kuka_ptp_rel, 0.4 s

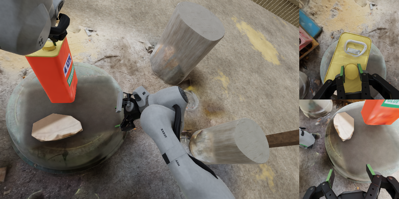R joints 6 8 23 -99 35 111 -88, 505 99 386, -15 57 -81, 97 26 0, 88. L joints 6 10 -1 -70 14 99 -34, 660 426 556, 29 26 -92, 66 -75 0, 40. Camera 292 112 1028, 48 -21 -85, 16 -93 32

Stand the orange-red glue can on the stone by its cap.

L: PTP_REL {A1 -0.05, A2 -0.05, A3 0.02, A4 -0.03, A5 0.02, A6 -0.09, A7 0.00}
L: GRIP(24.8)
